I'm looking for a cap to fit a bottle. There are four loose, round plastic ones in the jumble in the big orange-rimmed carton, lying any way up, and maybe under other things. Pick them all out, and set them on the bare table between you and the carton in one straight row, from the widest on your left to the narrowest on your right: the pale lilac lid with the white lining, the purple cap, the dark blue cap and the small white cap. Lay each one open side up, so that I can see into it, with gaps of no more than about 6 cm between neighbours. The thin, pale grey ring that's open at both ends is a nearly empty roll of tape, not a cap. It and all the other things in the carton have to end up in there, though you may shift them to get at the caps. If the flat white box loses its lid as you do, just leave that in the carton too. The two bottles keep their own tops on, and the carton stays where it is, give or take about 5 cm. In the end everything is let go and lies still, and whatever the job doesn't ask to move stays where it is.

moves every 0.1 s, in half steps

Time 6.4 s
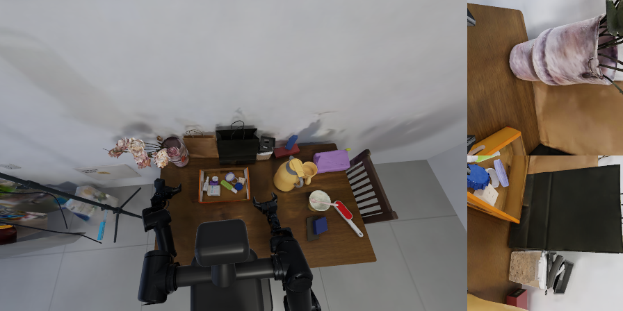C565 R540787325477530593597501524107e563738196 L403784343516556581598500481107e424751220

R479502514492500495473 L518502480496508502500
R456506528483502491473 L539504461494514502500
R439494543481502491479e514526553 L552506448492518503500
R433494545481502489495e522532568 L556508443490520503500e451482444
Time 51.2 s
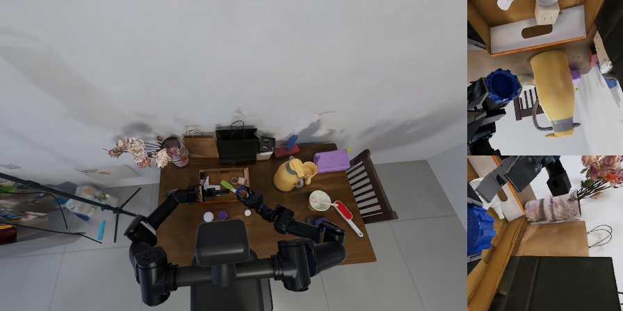C565 R505782327432526568573512568052e604724250 L490780324597522513525405481068e395732258

R506498498512488499500 L523500512491502489500
R502496494514484499500 L523500510489504487500
R504498496512486499500 L525500510489504487500
R504498496510488499500 L519502509491502491500
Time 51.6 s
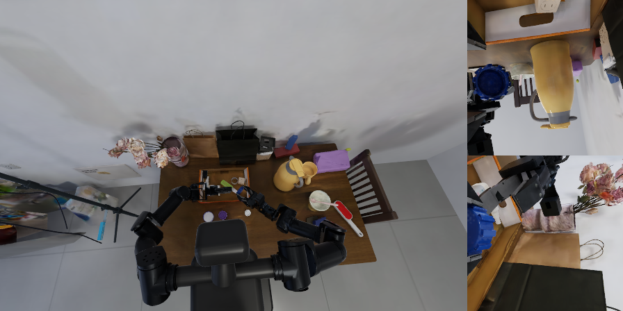C565 R506781326425520563565505576052e604724250 L495780326599513509515402488068e402733264

R502500498506492500500 L512504505496502494500
R502500498506494500500 L512502505496502494500
R500498496508492499500 L512502505493502493500
R500498496508490499500 L514500505493502491500
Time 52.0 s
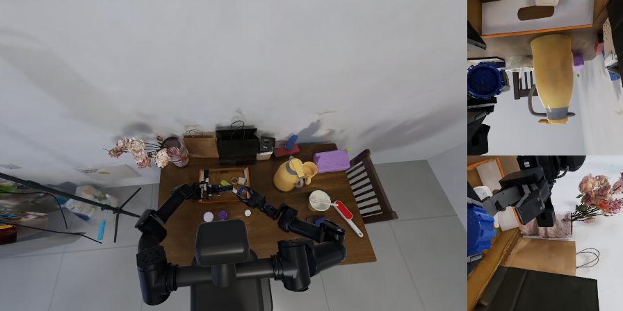C565 R506781325421518559560501580052e604724251 L497779328599508508509401491068e406733267

R500498498508490499500 L514502505493502493500
R500500500504494500500 L510504503
L506504500
hold
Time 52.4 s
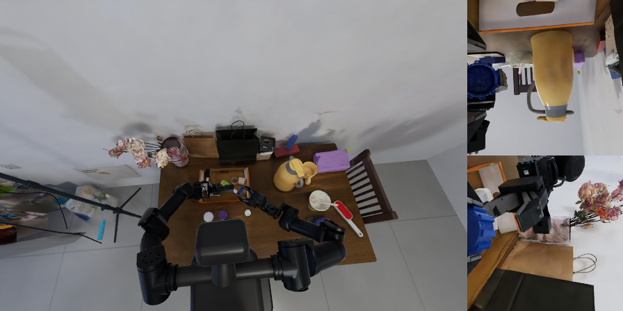C565 R506781325420516557558499582052e604724251 L499779328600506507506400493068e408733269

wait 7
L504500498504494504500
L508500495508488505500
L511498489511480507500
L513500489511476509500
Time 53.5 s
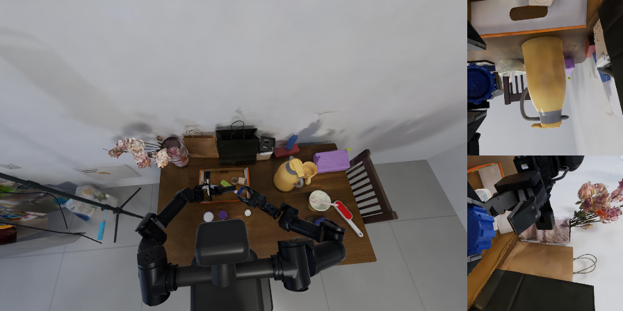C565 R506781325419516557557499582052e604724251 L501780328598511518514402488068e405736261

L517498485508480505500
L517498487508482505500
L509498491504490504500
L509500493
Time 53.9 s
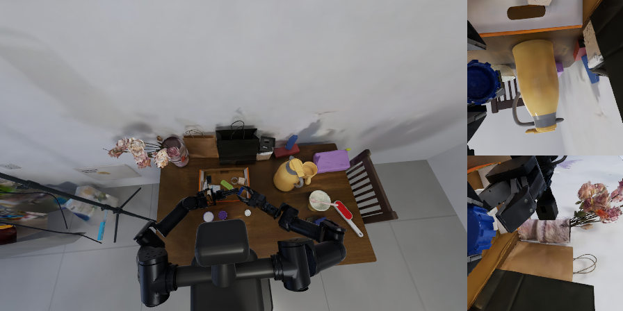C565 R506781325419516557557499582052e604724251 L504780325595514528518403485068e403740252

L508502501
L512500501
L510502501
L512504501
